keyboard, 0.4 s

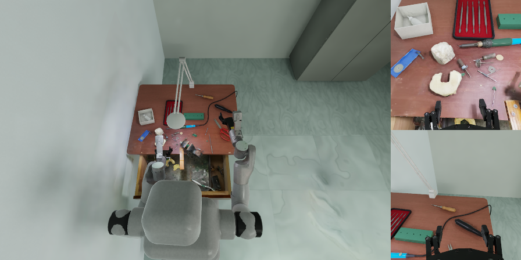R 182 922 536, -14 25 96, 99 0 15, 70. L -206 1091 382, -7 69 72, 100 2 7, 69. Camera 1140, -1 90 43, 100 1 0

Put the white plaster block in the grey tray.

L> a28 r11 w75 i8 q6
